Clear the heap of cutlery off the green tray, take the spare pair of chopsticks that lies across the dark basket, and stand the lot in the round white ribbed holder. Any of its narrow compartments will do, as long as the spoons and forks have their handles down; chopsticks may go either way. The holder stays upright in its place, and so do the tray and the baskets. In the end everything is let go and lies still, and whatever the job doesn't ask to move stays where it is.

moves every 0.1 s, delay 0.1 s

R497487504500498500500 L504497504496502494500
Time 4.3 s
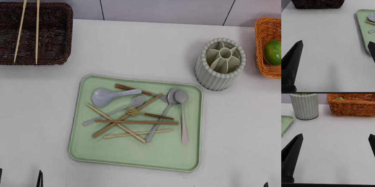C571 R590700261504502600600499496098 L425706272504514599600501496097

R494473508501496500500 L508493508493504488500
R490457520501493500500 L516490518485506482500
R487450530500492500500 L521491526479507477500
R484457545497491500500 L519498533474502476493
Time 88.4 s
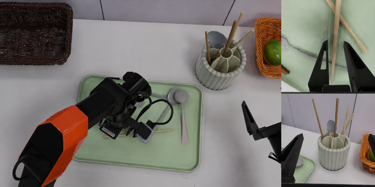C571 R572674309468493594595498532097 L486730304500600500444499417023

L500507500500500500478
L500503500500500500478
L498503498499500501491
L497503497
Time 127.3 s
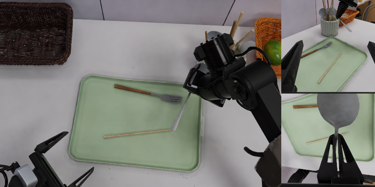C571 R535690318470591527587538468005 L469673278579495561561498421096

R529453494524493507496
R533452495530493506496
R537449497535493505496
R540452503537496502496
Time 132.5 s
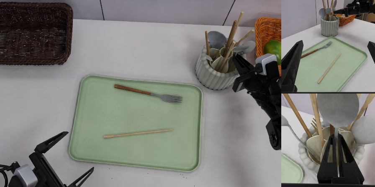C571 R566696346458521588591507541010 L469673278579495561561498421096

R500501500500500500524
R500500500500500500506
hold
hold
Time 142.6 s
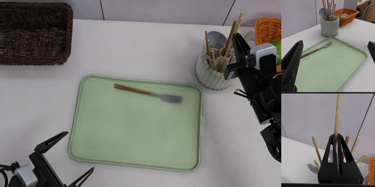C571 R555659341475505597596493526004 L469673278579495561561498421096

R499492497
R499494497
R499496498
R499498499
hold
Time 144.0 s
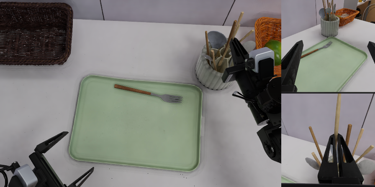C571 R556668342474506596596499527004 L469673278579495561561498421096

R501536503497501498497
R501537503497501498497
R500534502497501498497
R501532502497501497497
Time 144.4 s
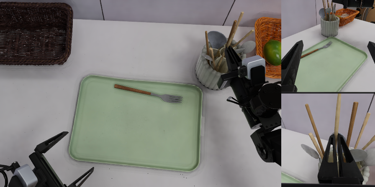C571 R556679342474508596596498527004 L469673278579495561561498421096

R500528501497500498497
R500525501
R500516501
R500509501
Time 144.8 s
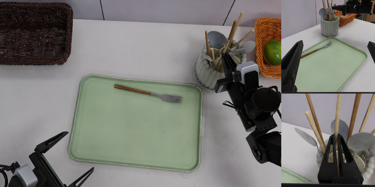C571 R556687342474510596596497526004 L469673278579495561561498421096

R501504501
R501502501
R501502500
R501502500
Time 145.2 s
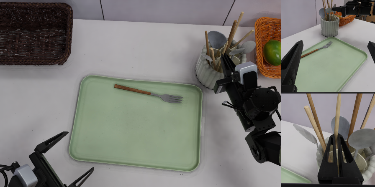C571 R556688343474511596596497526004 L469673278579495561561498421096

hold
hold
hold
R500500500500501499514
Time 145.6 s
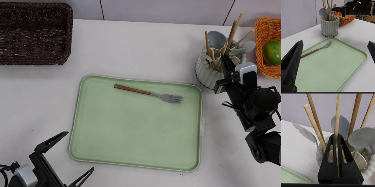C571 R556689343474511596596497526004 L469673278579495561561498421096

R500500500500500499510
R499500500500500500506
hold
hold
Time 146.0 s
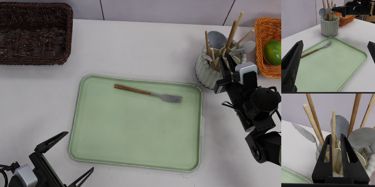C571 R556689343475511596596496526014 L469673278579495561561498421096

hold
R504495486
R509489472
R505481463495499507500
R499474461490498514500
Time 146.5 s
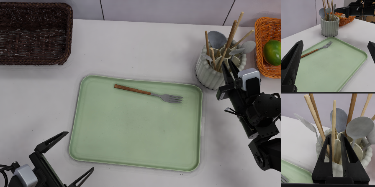C571 R558690337475515596597498526014 L469673278579495561561498421096

R487482472484498519500
R479490483480499524500
R473501492476501524505
R473509496474502522505
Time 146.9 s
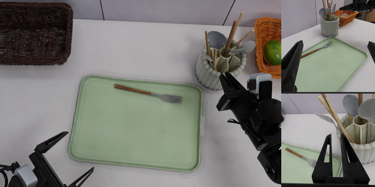C571 R553687328468530590592534521014 L469673278579495561561498421096

R471511498474504521505
R472515498472506520500
R472518498471508518500
R473519499471510517500
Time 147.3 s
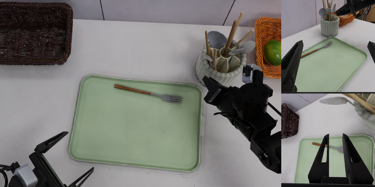C571 R543691327462550578575566493019 L469673278579495561561498421096

R473521499471511515500
R474523499471513513500
R475524500471515512500
R476525499471516511500
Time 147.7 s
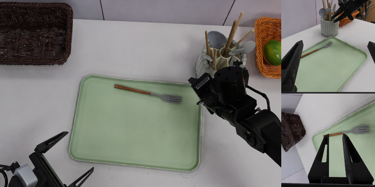C571 R534697326461568562551572452020 L469673278579495561561498421096

R478527499471518509505
R478529499471520507505
R479530499472521505500
R480532499472522503500
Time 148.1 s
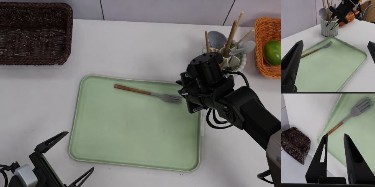C571 R527705326464583543519552417024 L469673278579495561561498421096

R481533499473523502500
R481534499474523500500
R484531498479519499500
R487527499484514498500
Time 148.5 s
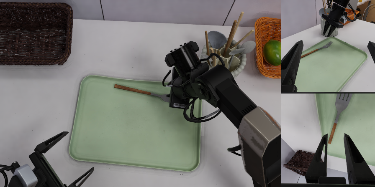C571 R520713326470593524485520403024 L469673278579495561561498421096

R492520499489509498500
R494514500493505499500
R496509498496502499500
R497505499
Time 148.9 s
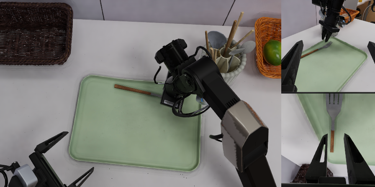C571 R518719326474595515473507404024 L469673278579495561561498421096

R497502498
R498501498
R498501498
hold
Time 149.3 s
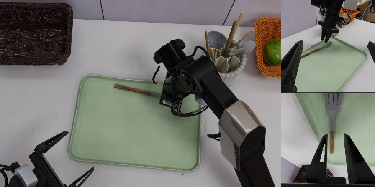C571 R518720326474596514473507404024 L469673278579495561561498421096

hold
hold
R496508503
R492518507500499501500
R492522506
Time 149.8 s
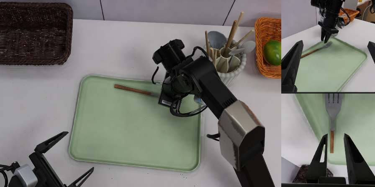C571 R516721327474595515473507404024 L469673278579495561561498421096

R494522504498499500500
R495518503
R495516503
R496514501
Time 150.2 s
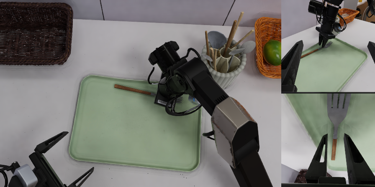C571 R514728329473595514473506404024 L469673278579495561561498421096

R497513500499499499500
R498507500499499499477
R499505500499499500477
R500504499499499499490
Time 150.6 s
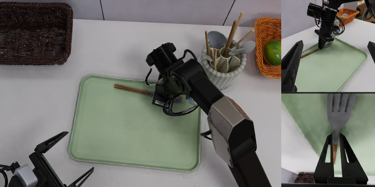C571 R513731329473595513474506404009 L469673278579495561561498421096

R501503499
R501504499
R501503499
R501503499
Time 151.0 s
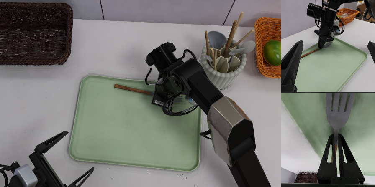C571 R513731329473595513474506404006 L469673278579495561561498421096

R501502500
R501502499
R501502499
R501502499
R501502499
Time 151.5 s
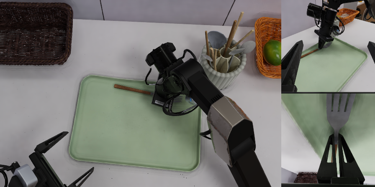C571 R513731329473595513474506404006 L469673278579495561561498421096

R501502499
hold
hold
hold
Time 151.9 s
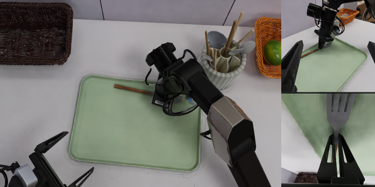C571 R513731329473595513474506404006 L469673278579495561561498421096

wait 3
R502488499501501501496
R504475498502501502496
R511449497506497504496
R515427499511493507496
R522417501516485510496
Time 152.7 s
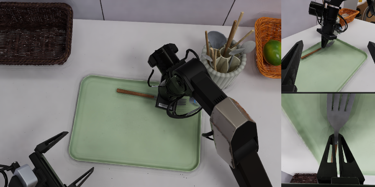C571 R516725325474596510479505402006 L469673278579495561561498421096

R530422501518478510496
R531437500519479509496
R526448499520482509496
R526449496525480508496
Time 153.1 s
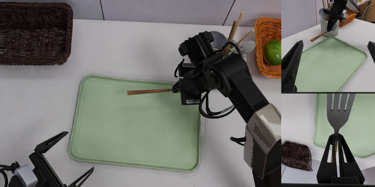C571 R526706324461591516509522403006 L469673278579495561561498421096

R530446496529478508496
R533443497532479507496
R534444498534480505496
R534447499535481502496
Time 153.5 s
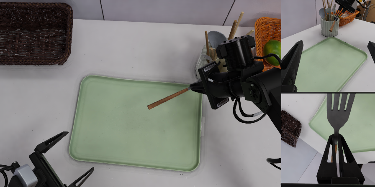C571 R536694322449581529539552424006 L469673278579495561561498421096

R535450501535483501496
R535453503536485498496
R536456505536487496496
R535458506536488494496
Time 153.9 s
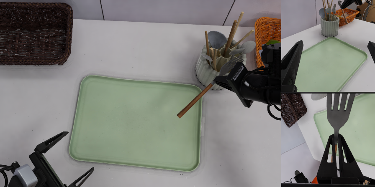C571 R549682322441567545558574466006 L469673278579495561561498421096

R536460509537490492496
R536463511536491489496
R536465512536491487496
R533468514535491486496
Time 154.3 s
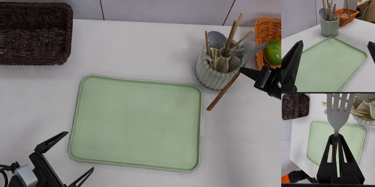C571 R563673326441553561572568512006 L469673278579495561561498421096

R530471514534492485496
R522473516533491485496
R516475517533490484496
R506479517530490486496
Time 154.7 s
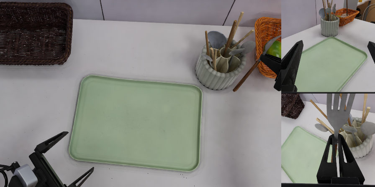C571 R572666331441538571580536548006 L469673278579495561561498421096

R499485518526490488496
R494488514520492492496
R493490510515494495496
R495490504509496497496
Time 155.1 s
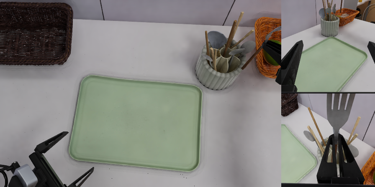C571 R573664338437527573577508564006 L469673278579495561561498421096

R497488501506498499496
R498487499505500500496
R499486498505500500496
R498486498504499500496
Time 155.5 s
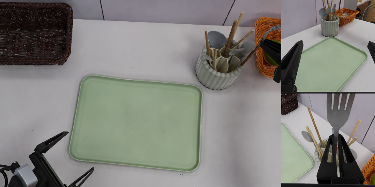C571 R572665339436526572575505566006 L469673278579495561561498421096

R499485498504500499496
R499489499503500500496
R499493498
R500496499
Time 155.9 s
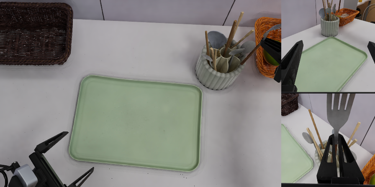C571 R572663339436525572575503566006 L469673278579495561561498421096

R500498500
hold
hold
R495507504
R489515509500500499496
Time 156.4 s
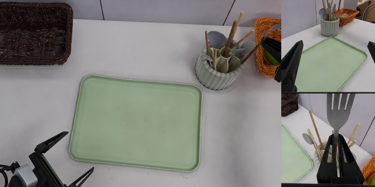C571 R571662339436523573575502566006 L469673278579495561561498421096

R492524505501500500496
R499528501502500503496
R504530498502501504496
R504529497503500504496
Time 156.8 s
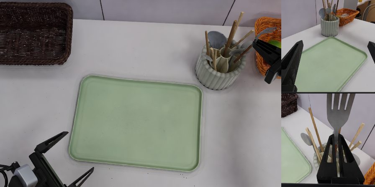C571 R569668340435519574575500566006 L469673278579495561561498421096

R506533498503501504496
R506538499503501504496
R505538499502501504496
R505536500501501504496
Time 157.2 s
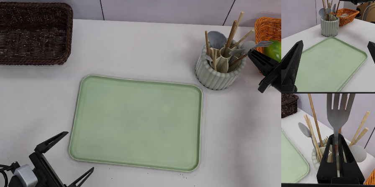C571 R569678338434510574575500566006 L469673278579495561561498421096

R504533501501501503496
R504533501501500503496
R504528502
R504523502499501502496
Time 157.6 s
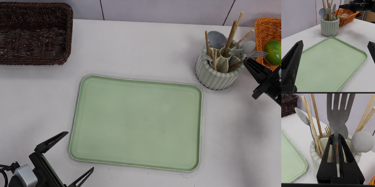C571 R569688338433503574574500567006 L469673278579495561561498421096

R503514502
R503508501
R503504501
R503502501
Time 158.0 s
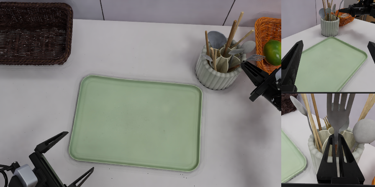C571 R570693338433503574574501567006 L469673278579495561561498421096

R503502501
R503502501
R502501500
hold
hold
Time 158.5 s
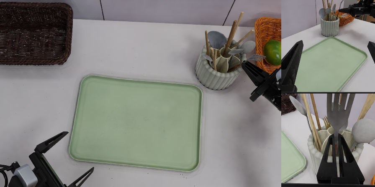C571 R570693338434503575575501566006 L469673278579495561561498421096

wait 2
R501500500500500500524
R500500500500500500524
R500500500500500500516
hold
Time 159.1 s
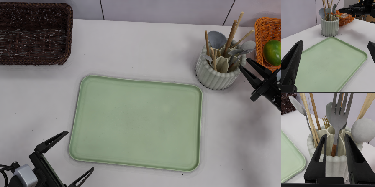C571 R571693338434503575575501566027 L469673278579495561561498421096

hold
hold
hold
R509494490
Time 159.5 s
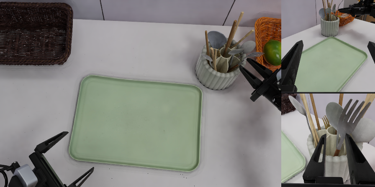C571 R571693338434503575575501566028 L469673278579495561561498421096

R519488479
R523474463502510499509
R518462452504519498509
R504459444507522499516
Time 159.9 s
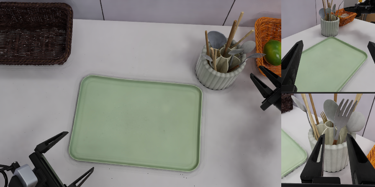C571 R578690330441505581581503559033 L469673278579495561561498421096

R494460442510523499513
R487466445510517500516
R487469449509512501510
R491476462507507502509
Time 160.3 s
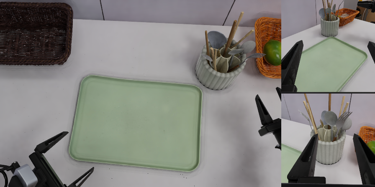C571 R577679311470499595595499530054 L469673278579495561561498421096

R492482472506502502505
R496488485504501501500
R497496493
R498499498
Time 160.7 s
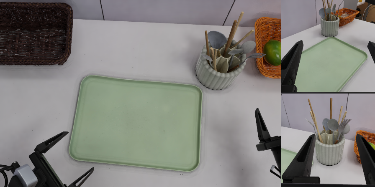C571 R575673303475492597597499525060 L469673278579495561561498421096

hold
hold
hold
hold
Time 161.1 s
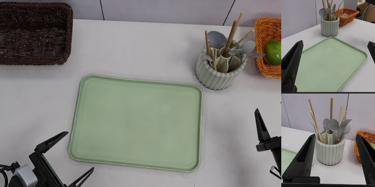C571 R575673302475492597597499525060 L469673278579495561561498421096

hold
hold
hold
hold
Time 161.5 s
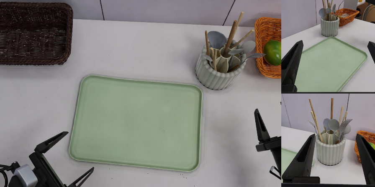C571 R575673302475492596597499525060 L469673278579495561561498421096

hold
hold
hold
hold
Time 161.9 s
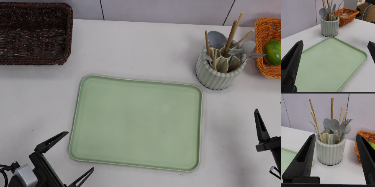C571 R575673302475492596597499525060 L469673278579495561561498421096

done
